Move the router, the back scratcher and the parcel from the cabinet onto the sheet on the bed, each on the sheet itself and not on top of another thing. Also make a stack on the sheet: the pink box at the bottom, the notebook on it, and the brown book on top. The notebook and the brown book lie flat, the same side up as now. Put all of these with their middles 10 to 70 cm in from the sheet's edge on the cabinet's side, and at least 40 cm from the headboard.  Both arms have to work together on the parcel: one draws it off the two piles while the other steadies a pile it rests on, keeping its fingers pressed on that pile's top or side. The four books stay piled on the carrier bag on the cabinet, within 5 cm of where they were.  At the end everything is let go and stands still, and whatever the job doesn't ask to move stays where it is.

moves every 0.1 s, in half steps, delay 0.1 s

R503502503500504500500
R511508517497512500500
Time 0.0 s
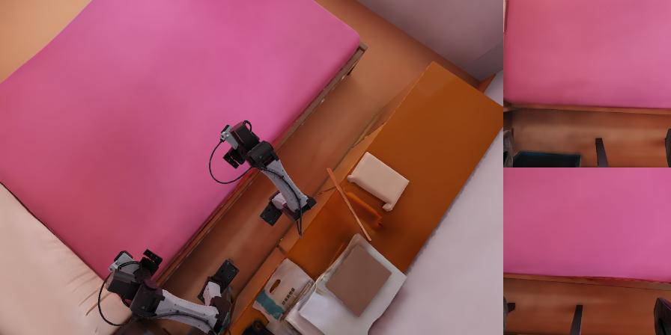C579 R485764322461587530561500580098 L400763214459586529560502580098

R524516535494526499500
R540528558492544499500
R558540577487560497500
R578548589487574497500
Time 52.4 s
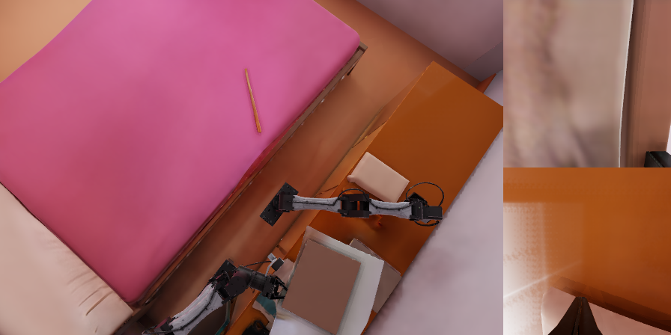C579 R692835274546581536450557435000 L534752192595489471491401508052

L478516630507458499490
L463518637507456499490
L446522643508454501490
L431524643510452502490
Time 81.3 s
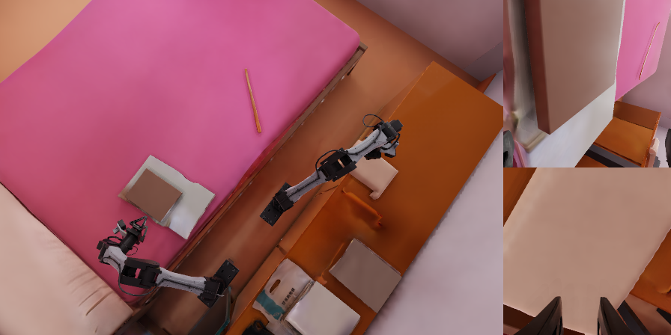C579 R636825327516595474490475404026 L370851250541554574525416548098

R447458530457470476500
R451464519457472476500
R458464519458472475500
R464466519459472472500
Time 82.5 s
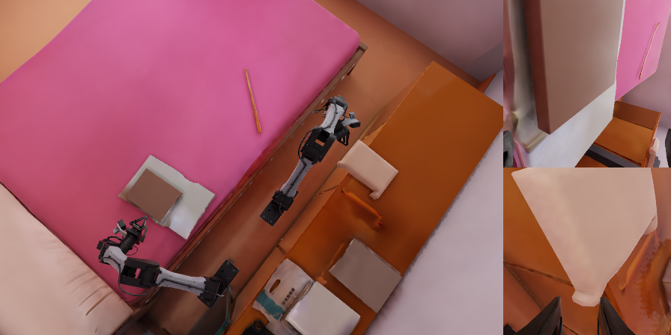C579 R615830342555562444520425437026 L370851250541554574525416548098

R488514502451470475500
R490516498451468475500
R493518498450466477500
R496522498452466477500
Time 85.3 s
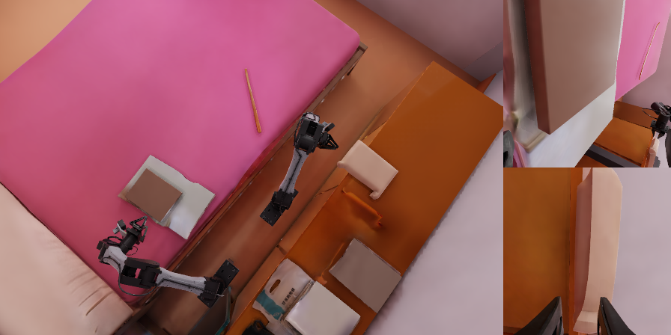C579 R611847342588510454510401496026 L370851250541553574525416548098

hold
hold
R500502500501500502540
R500502500501500502540
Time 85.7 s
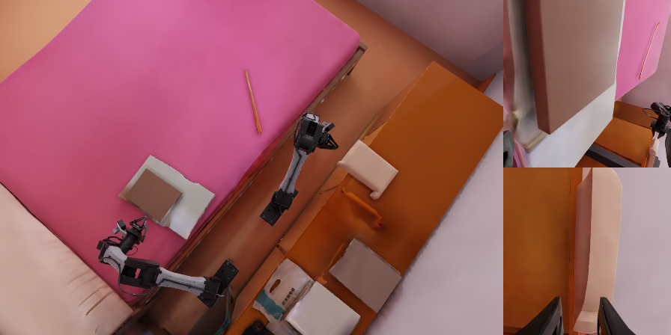C579 R611847342588510454510401496035 L370851250541553574525416548098

R500502500501500502540
R500500500501500502534
R500498500503502500524
R500496500503502500508
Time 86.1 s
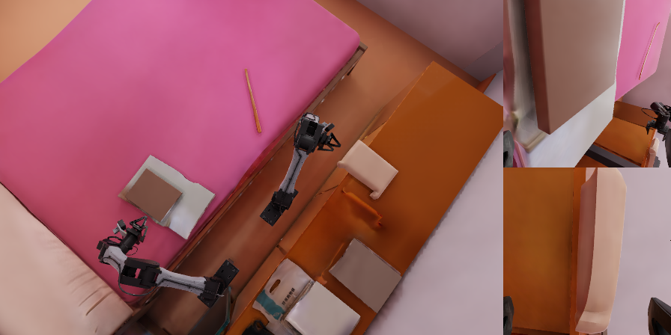C579 R611848342589510455510401497094 L370851250541553574525416548098

R500494500
R500494500
R500496500
R500496500
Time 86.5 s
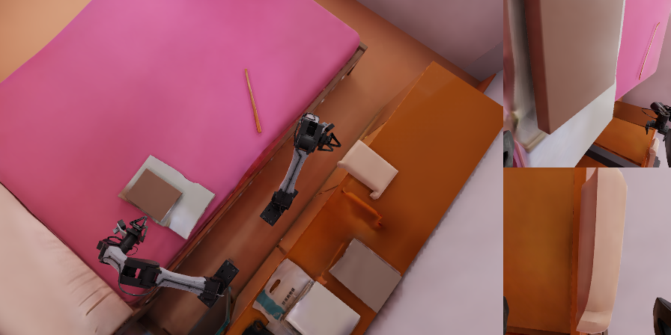C579 R610848342588511455510401497097 L370851250541553574525416548098

R501494502
R506496495
R510496490500504500500
R525496474500508500500
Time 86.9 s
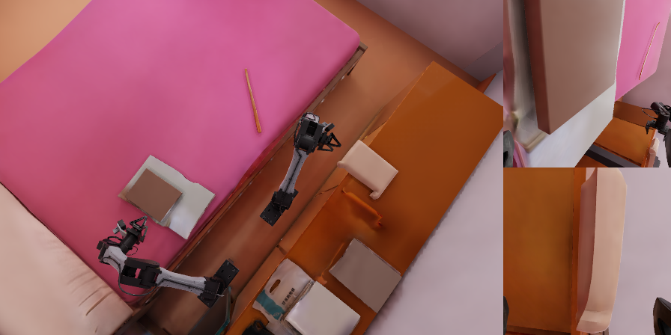C579 R610848342588511454511401497097 L370851250541553574525416548098

R538496461502514499500
R549496452502516499500
R555496447502516499500
R550496456502510499500
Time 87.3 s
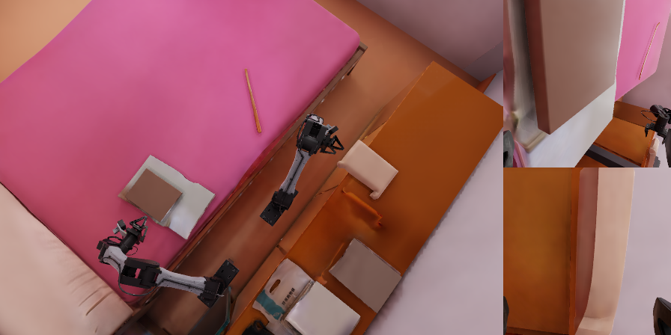C579 R615848336585511449511401497097 L370851250541553574525416548098

R547492469
R544490484505500496500
R547490495506498492500
R548492499505498491500
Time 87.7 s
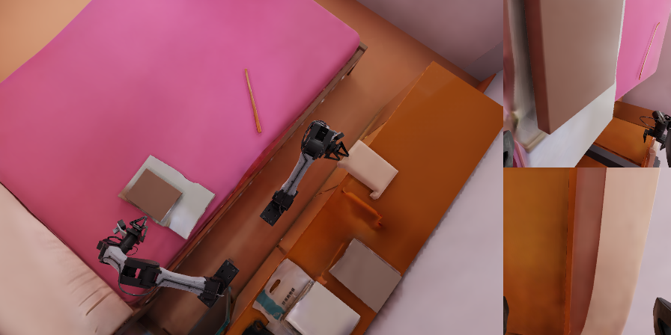C579 R620849329582514445514401497097 L370851250541553574525416548098

R549490496504498489500
R547486495504498489500
R547480497505498488500
R542474504507500486500
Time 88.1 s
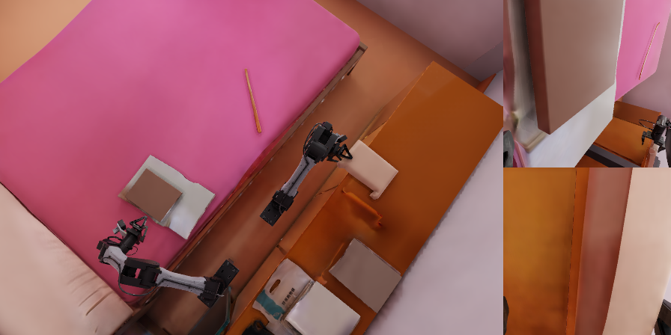C579 R624851326583515446517401499097 L370851250541553574525416548098

R539472507509500485500
R534472503507502486500
R529476494505502488500
R529476491507504489500
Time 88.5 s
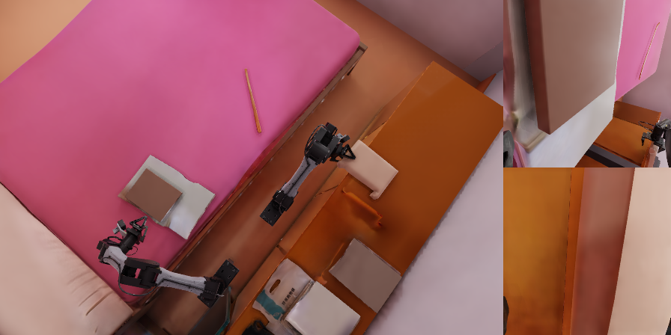C579 R628850326584514447516401499097 L370851250541553574525416548098

R526476491507504489500
R525476490507502489500
R519480492508502491500
R513482494508502491500
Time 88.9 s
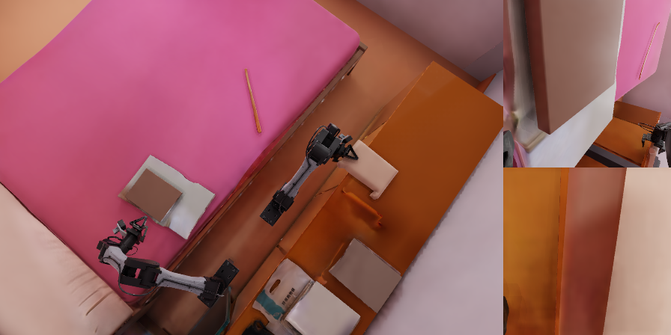C579 R631850325584512447515401500097 L370851250541553574525416548098

R513482500510502490500
R513482500511502491500
R510484497509502492500
R509486495509502492500
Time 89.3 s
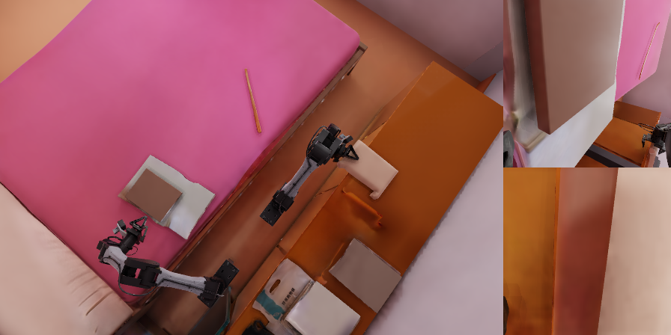C579 R631849325584512447514401500097 L370851250541553574525416548098

R507486496509502492500
R507488499508502494500
R505490503506502495500
R503494503
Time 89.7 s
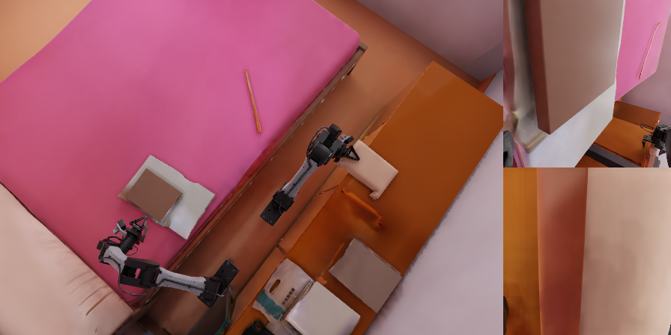C579 R632848324584512447512401497097 L370851250541553574525416548098

R501496502
hold
hold
hold
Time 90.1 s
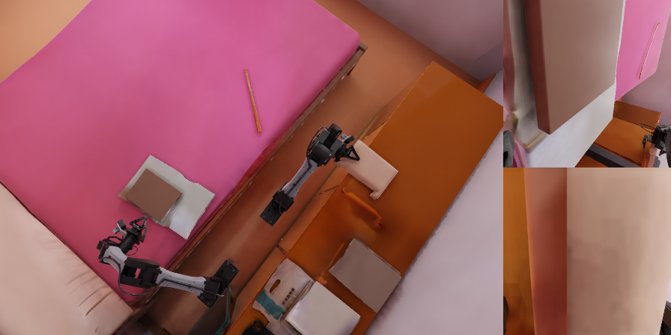C579 R632848324584512447511401496097 L370851250541553574525416548098

R501498502499500498460
R500500500497500500460
R500500500497500500460
R497506497497498503460
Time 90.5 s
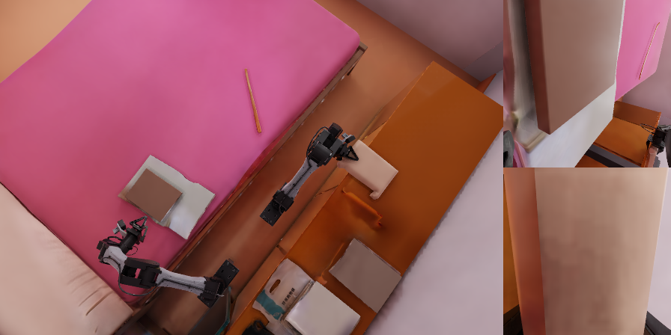C579 R633846325584510446509401495055 L370851250541553574525416548098

R496514498497498505460
R496522498499496508460
R497524500499494508460
R496522498499496506460
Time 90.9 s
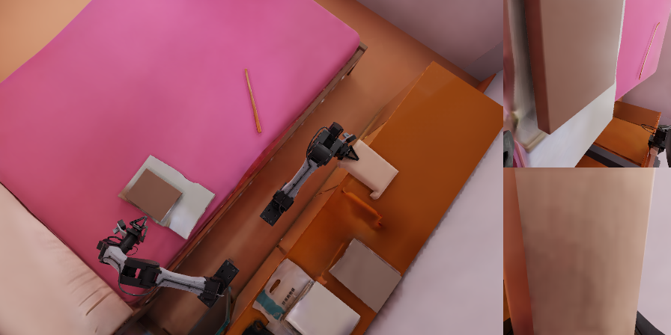C579 R633844325583508445507400496049 L370851250541553574525416548098

R496520498499496506490
R496520498498496507490
R496520498498496507490
R497520500499496506490
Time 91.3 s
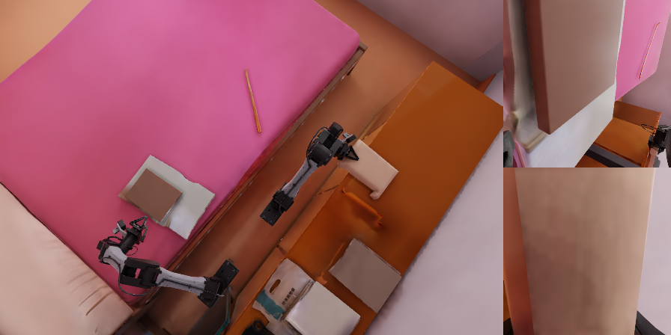C579 R633844325583508445507400496049 L370851250541553574525416548098

R497518500499496506490
R497518500499496506490
R497518500499496506490
R497516500499496506490
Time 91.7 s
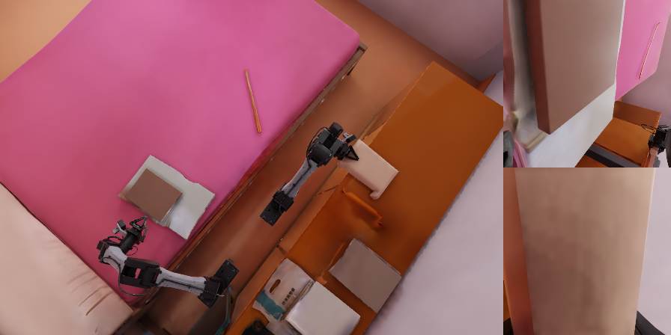C579 R633844325583508445507400496049 L370851250541553574525416548098

R497510500499496506490
R494504499499496506490
R496496501499496506490
R496488501499498506490
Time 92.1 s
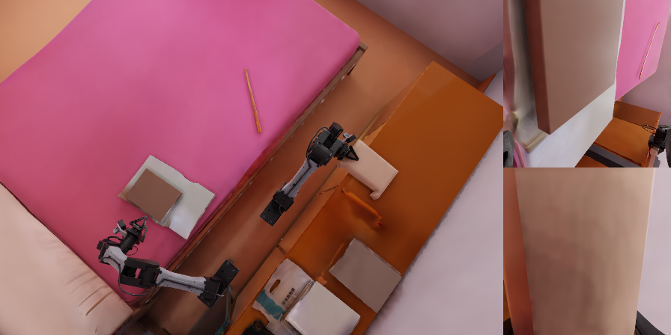C579 R633844325583508445507400495049 L370851250541553574525416548098

R495474504
R497462505
R497434513
R498410520
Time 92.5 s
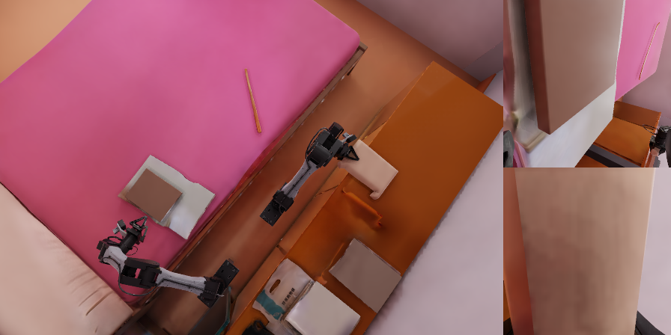C579 R632843324583512446510401493049 L370851250541553574525416548098

R499402524
R500400528495500497490
R500412526497502490490
R501420523499502486490
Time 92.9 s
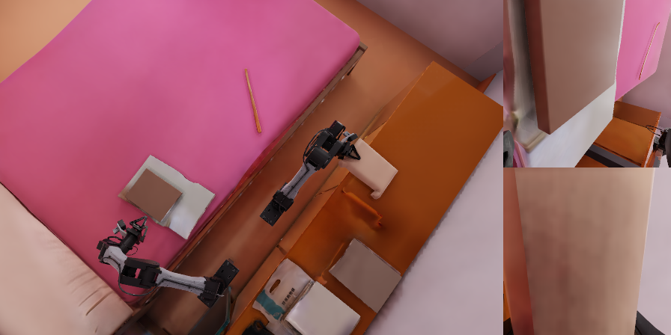C579 R632838324583517447518402495049 L370851250541553574525416548098

R502424524499504483490
R502426524498504481490
R502426524498502481490
R501428523498502481490
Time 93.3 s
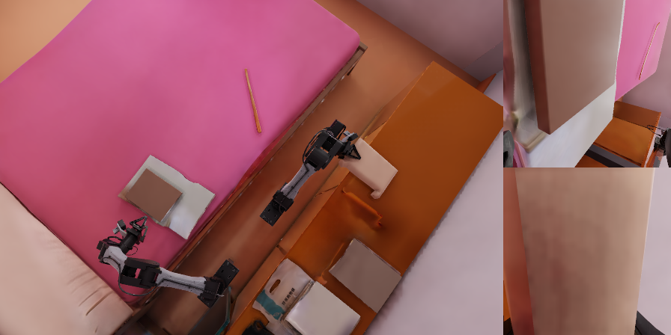C579 R632838325583519447519402495049 L370851250541553574525416548098

R501430520499504480490
R503438513501506479490
R507442499502510477490
R510448484499514477490
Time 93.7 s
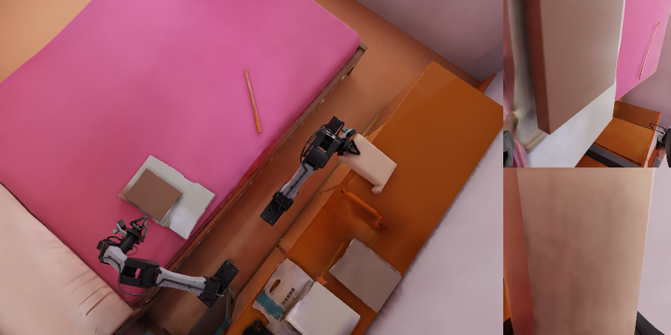C579 R631835330585520451521402496048 L370851250541553574525416548098

R508458481498514478490
R504466483496512480490
R503472482494512484490
R500476482494510487490
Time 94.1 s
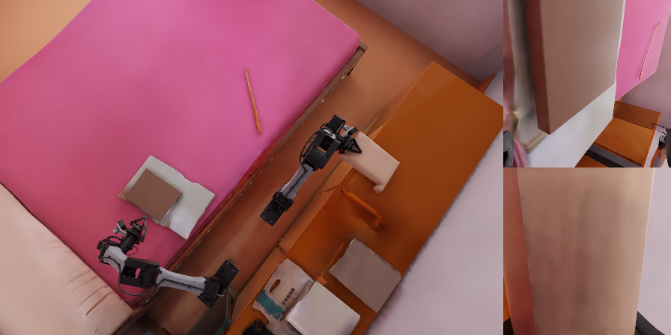C579 R632832331585518451517402494048 L370851250541553574525416548098

R499484483494510489490
R498486488495506491490
R495490491495504494490
R495490494495504494490
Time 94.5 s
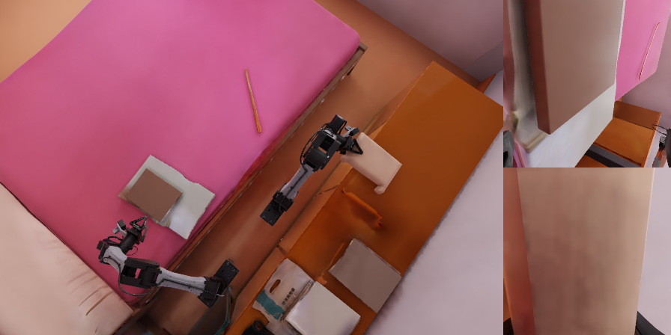C579 R633830330585515449513401494048 L370851250541553574525416548098

R492494491495504497490
R492494491493504498490
R492494491493504498490
R492494491495504497490
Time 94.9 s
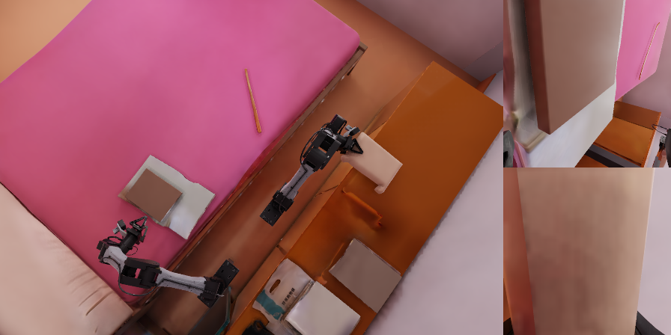C579 R633830330585514449513401494048 L370851250541553574525416548098

R495492491495504497490
R496492493496504495490
R496492493496504495490
R496492493496504495490
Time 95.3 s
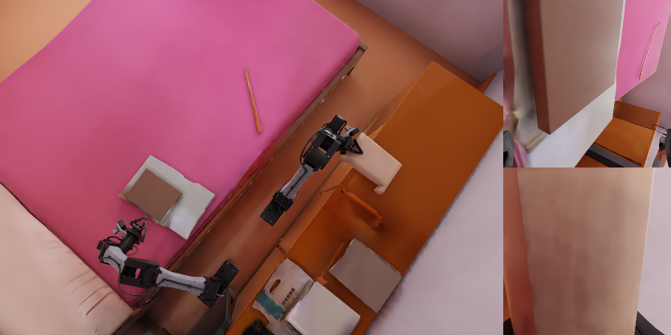C579 R632830329585515449514401494048 L370851250541553574525416548098

R496492493496504495490
R498490494496504495490
R498490494496504495490
R498490494496504495490
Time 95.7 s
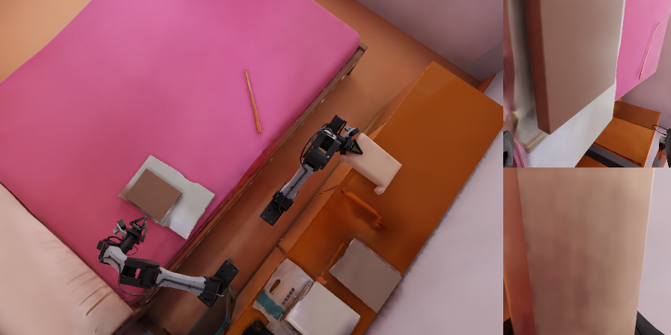C579 R632830329584515449514401494048 L370851250541553574525416548098

R499490496496504495490
R499490496496504495490
R499488496498504494490
R499488498498504494490
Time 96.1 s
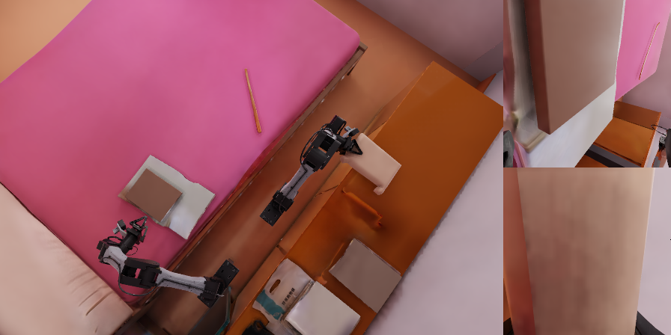C579 R632831329584515448514401495048 L370851250541553574525416548098

R500488497498504494490
R500488497498504494490
R502486499498504494490
R500486500496504493490
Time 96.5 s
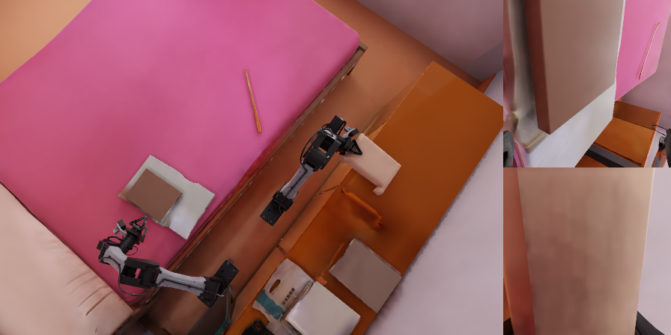C579 R632831329584515448514401495048 L370851250541553574525416548098

R500488497496504493490
R499490496495504494490
R498492494495504494490
R498492494495504494490
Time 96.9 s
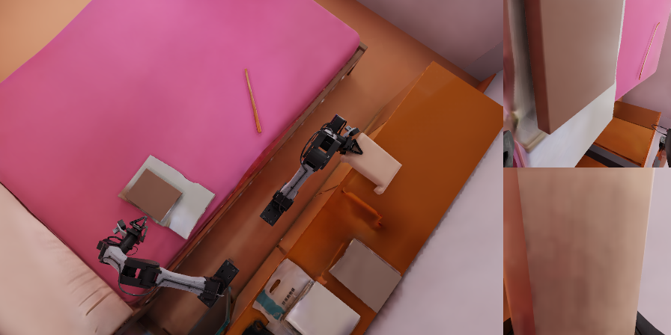C579 R632830329584515448514401494048 L370851250541553574525416548098

R498492494495504494490
R496492493495504494490
R495494491495504497490
R495494491495504497490
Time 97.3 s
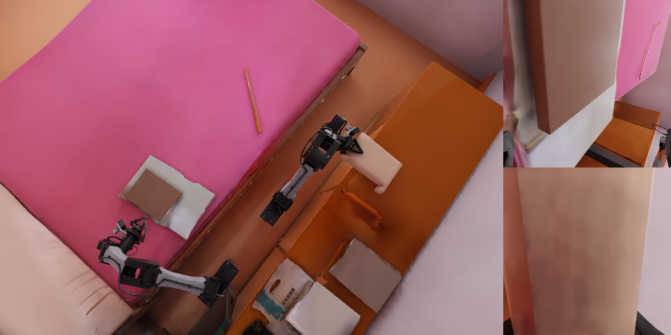C579 R633830330585515449513401494048 L370851250541553574525416548098

R494494489495504497490
R495494491495504497490
R495492504496500498490
R495490519498496501490
R493486548501486507490
R493482576505476512490
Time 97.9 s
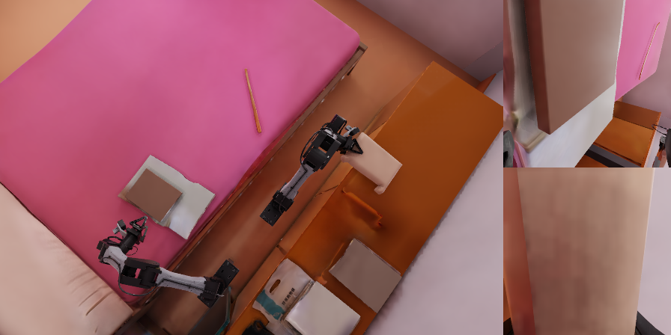C579 R632830330585515449514401495048 L370851250541553574525416548098

R491482590509472514490
R491482606512466518490
R492484613515462521490
R492488616516460526490
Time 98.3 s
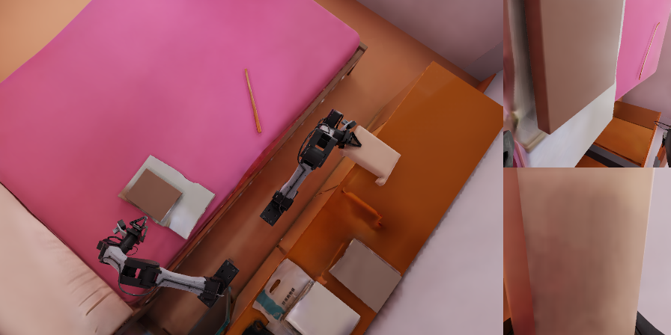C579 R630827339588515455516401498048 L370851250541553574525416548098

R487492620517456527490
R484496625516452529490
R481496625516452529490
R476494628517450527490
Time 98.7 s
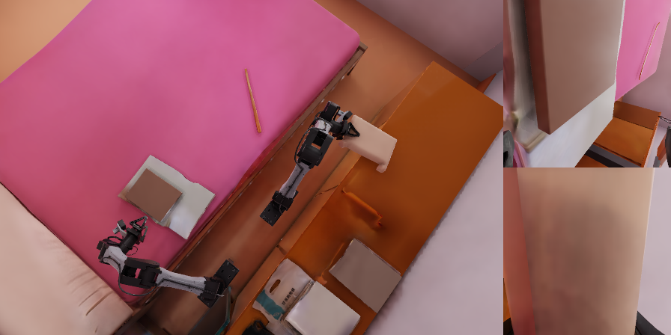C579 R628826352592522468523403499048 L370851250541553574525416548098

R473492634519448526490
R470492634518448524490
R467492636519448523490
R464492639522446521490
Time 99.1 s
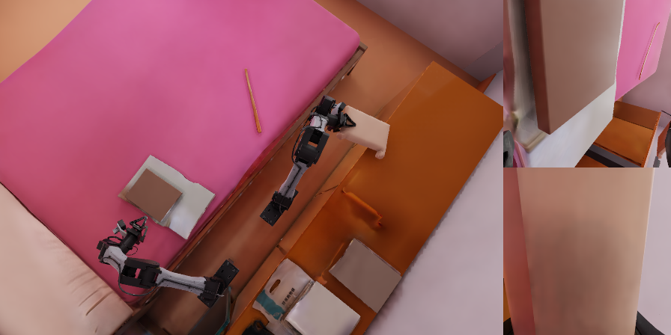C579 R623825366594530484531405504048 L370851250541553574525416548098

R461494638522446521490
R455500641521444519490
R453502645522444518490
R452504646522444518490
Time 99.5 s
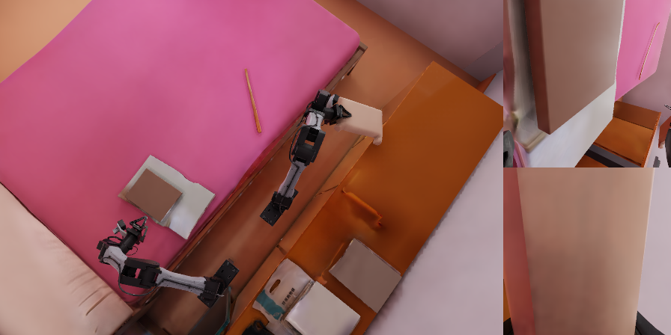C579 R619825376594535498535407508048 L370851250541553574525416548098

R446512648522444518490
R442524649521442516490
R439532646518442516490
R434536643518440516490
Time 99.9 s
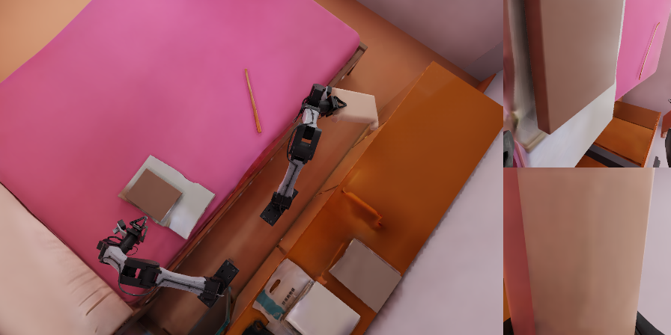C579 R613824389592537513536407511048 L370851250541553574525416548098

R431530645520438515490
R429522644524440514490
R423518646527438511490
R419516647529438510490
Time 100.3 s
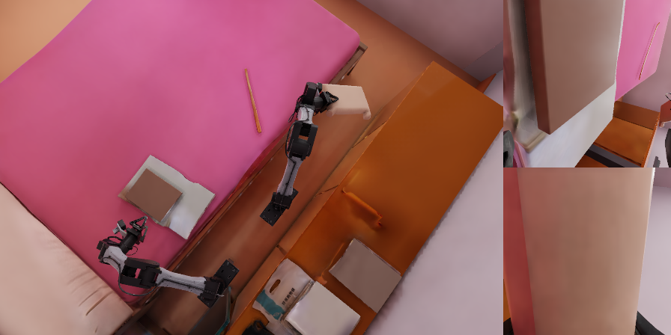C579 R605830399588541526536409520048 L370851250541553574525416548098

R417514644529438510490
R411514643529436510490
R407512642530436509490
R404508639530436509490
